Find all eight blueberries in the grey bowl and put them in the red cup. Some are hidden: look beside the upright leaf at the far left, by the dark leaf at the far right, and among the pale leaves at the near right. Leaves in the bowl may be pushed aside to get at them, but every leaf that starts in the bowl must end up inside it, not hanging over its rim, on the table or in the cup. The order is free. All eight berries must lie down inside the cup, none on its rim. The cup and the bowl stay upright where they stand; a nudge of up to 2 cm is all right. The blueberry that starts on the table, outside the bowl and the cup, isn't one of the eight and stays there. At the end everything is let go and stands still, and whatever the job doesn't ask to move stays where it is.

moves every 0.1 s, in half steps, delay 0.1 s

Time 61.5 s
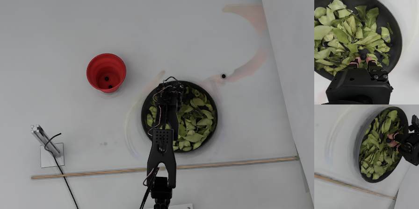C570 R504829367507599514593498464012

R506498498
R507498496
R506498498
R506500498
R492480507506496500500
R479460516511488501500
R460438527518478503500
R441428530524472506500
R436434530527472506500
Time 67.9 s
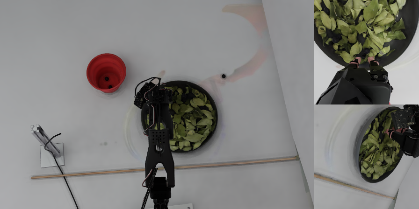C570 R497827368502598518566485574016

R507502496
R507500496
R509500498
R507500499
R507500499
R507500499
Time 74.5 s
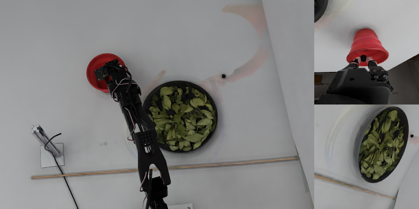C570 R462812383471577557593509535012

R486512499499504508500
R487512498499506508500
R490504501502506509500
R494504500498504504500
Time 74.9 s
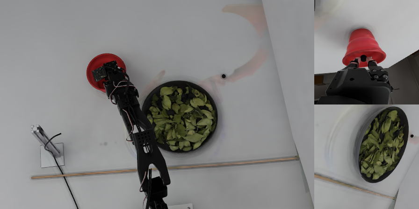C570 R460813383468574559593514533012

R497504497
R500504497
hold
hold
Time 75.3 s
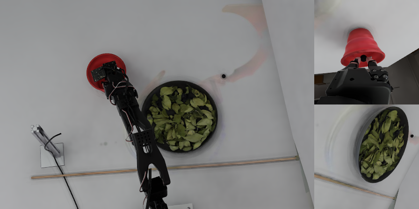C570 R459814383468574559593515533012

R499500498498502501514
R502502499498502501507
hold
hold
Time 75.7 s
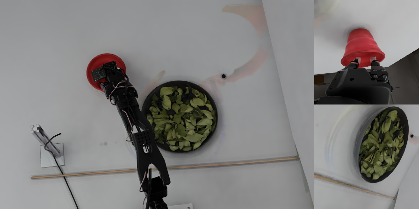C570 R459814383468574559593515532020

hold
hold
R518484500493502495500
R536468498491502489500
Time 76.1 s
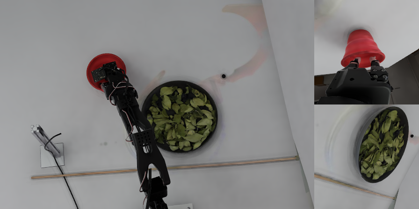C570 R459814383468575558594515532020

R557470495490506485500
R574484491486510481500
R572494488484508482500
R572496485486510483500
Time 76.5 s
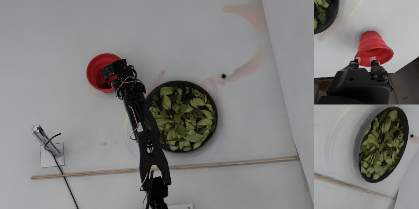C570 R469810381477582552596510526020

R575502480484512482500
R574504478484510482500
R573506474484512485500
R573508471484514485500
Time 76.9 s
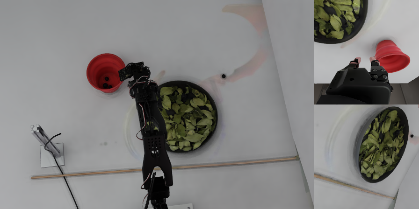C570 R483810377490589544598502519020

R572508469483514486500
R569510466483512486500
R569514464480512486500
R560514466481512487500
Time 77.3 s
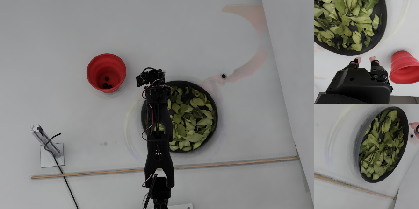C570 R496812371502594533599495510020

R560518466480514489500
R563522463477514489500
R556520467479512492500
R555526463478512493500
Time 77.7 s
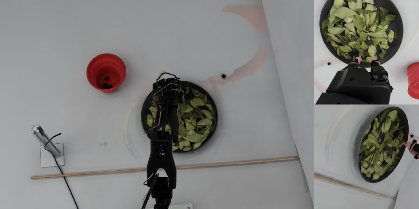C570 R507815365511597520599489502020

R556532461475512493500
R555530465476512494500
R543526473483508496500
R534520478486508496500
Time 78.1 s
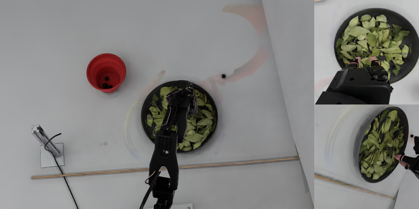C570 R516821358515599504599485497020

R527518479486506499500
R525516483489504499500
R519512486493504498500
R513512491
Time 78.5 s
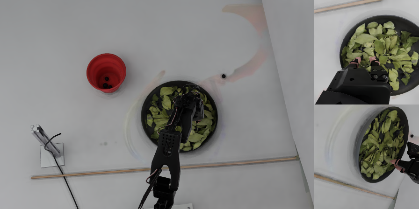C570 R521825355516599496598484494020

R513512494
R513516494
R513514497
R511514498
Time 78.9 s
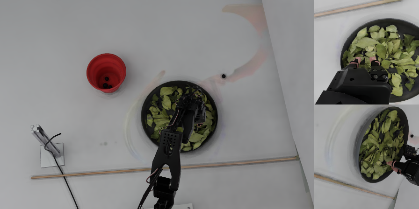C570 R522827353516598494598483493020

R507508499
R507504499
R506500500
R506500500
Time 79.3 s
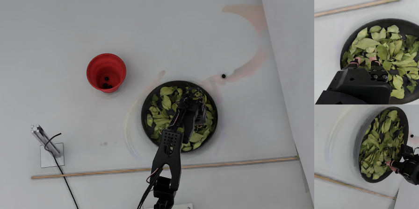C570 R523829353516598493598483493020

R506500500
R506500500
R507500502
R506500500
R506500500
R507500499
R506500500
R507500499
R507500499
R506500500
R509510498499502498500
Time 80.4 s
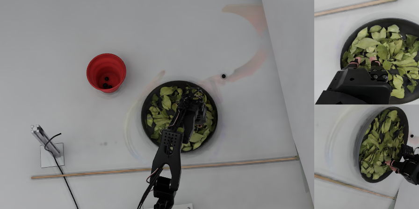C570 R523828353516598494598483493020

R512518495
R513524494
R513522497
R510522496
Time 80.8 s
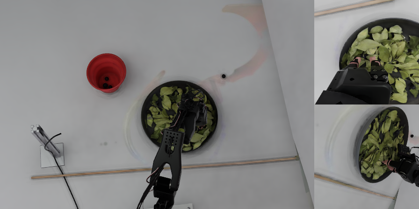C570 R524832353516598493598483493020

R509520498
R507516499
R506514500
R504510499500500500495
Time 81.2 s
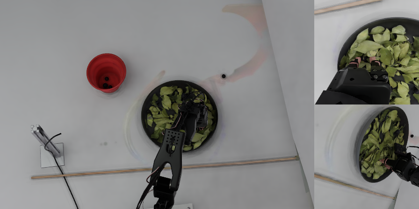C570 R524835353517598494598483493020

R502510493497500500495
R502508493497500500492
R503506495497500500493
R502506496497500500494
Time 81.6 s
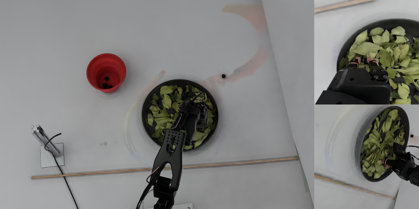C570 R525836353517598494598483493013

R505504496499500498495
R505502496500500500495
R502502496497500500495
R503502497498500501495
